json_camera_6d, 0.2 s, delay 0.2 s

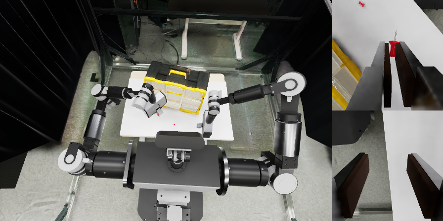R 238 134 1155, 0 46 89, 14 -88 45, 31. L -49 20 1117, 13 44 89, -74 64 -20, 5. Camera 1209, 0 -46 -89
{"right": {"position": [0.238, 0.134, 1.155], "rotation": [-0.990, -0.123, 0.066, 0.139, -0.881, 0.451], "gripper": 0.031}, "left": {"position": [-0.049, 0.020, 1.117], "rotation": [0.656, 0.633, -0.411, -0.743, 0.637, -0.204], "gripper": 0.005}}

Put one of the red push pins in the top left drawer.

{"right": {"position": [0.238, 0.134, 1.155], "rotation": [-0.990, -0.122, 0.064, 0.138, -0.881, 0.452], "gripper": 0.030}, "left": {"position": [-0.079, -0.067, 1.049], "rotation": [0.074, 0.926, -0.371, -0.996, 0.088, 0.020], "gripper": 0.001}}
